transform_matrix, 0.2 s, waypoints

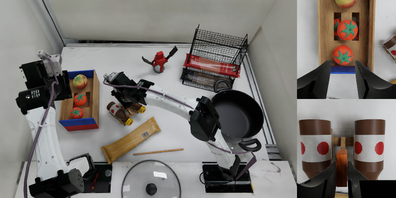R 302 155 104, 40 42 -81, 73 -68 1, 14. L 260 371 274, 70 8 -71, 11 -99 0, 36. Camera -155 46 951, 49 -1 -87, 0 -100 1
right matrix: 0.554 0.729 0.401 0.302 0.595 -0.684 0.421 0.155 0.582 0.006 -0.813 0.104; gripper: 0.014
left matrix: 0.704 0.108 0.702 0.260 0.076 -0.994 0.077 0.371 0.706 -0.001 -0.708 0.274; gripper: 0.036

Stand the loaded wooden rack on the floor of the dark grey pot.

right matrix: 0.527 0.729 0.437 0.307 0.556 -0.684 0.472 0.164 0.643 -0.006 -0.766 0.142; gripper: 0.000
